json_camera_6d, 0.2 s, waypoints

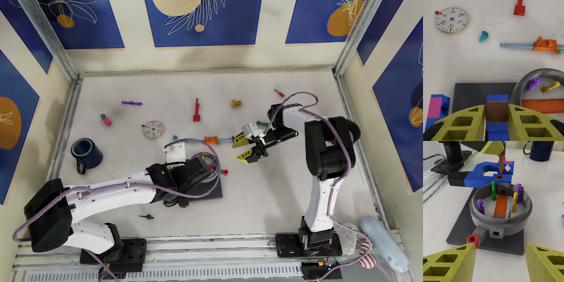R 86 37 971, -90 40 15, -28 -82 50, 39. L -102 73 931, -5 -29 96, 99 -12 2, 16. Camera 977, -1 -51 -86
{"right": {"position": [0.086, 0.037, 0.971], "rotation": [-0.322, -0.412, -0.852, -0.280, -0.819, 0.501], "gripper": 0.039}, "left": {"position": [-0.102, 0.073, 0.931], "rotation": [-0.114, -0.950, -0.291, 0.992, -0.125, 0.018], "gripper": 0.016}}

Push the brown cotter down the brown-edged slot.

{"right": {"position": [0.085, 0.037, 0.972], "rotation": [-0.322, -0.414, -0.851, -0.280, -0.818, 0.503], "gripper": 0.040}, "left": {"position": [-0.098, 0.076, 0.934], "rotation": [-0.124, -0.948, -0.292, 0.991, -0.133, 0.010], "gripper": 0.000}}
